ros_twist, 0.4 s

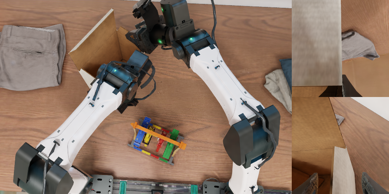R 457 102 255, 36 76 -55, 82 -54 -21, 47. L 303 207 208, 35 57 -74, -84 55 3, 3. Camera 48 39 921, 29 2 -96, 6 -100 0

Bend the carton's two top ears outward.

right_twist: {linear: {x: 0.001, y: 0.004, z: -0.017}, angular: {x: 0.00, y: 0.01, z: 0.00}}
right_gripper: {position: 0.048}
left_twist: {linear: {x: 0.000, y: 0.000, z: 0.000}, angular: {x: 0.00, y: 0.00, z: 0.00}}
left_gripper: {position: 0.000}
